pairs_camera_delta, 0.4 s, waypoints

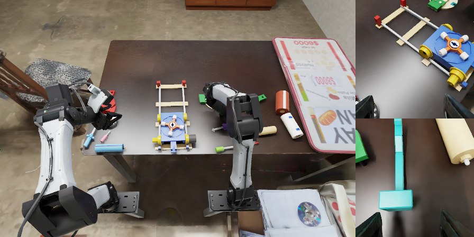R 285 -7 936, 71 39 59, 0 84 -55, 53. L -245 -28 704, 54 -16 83, 71 61 -35, 64. Camera 843, 2 -51 -86

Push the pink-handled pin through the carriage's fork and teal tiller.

R: position x=+12 y=-1 z=+22 rotation rx=+2.7 ry=-0.8 rz=-0.1 grip=+1 | L: position x=+0 y=+0 z=+0 grip=+1
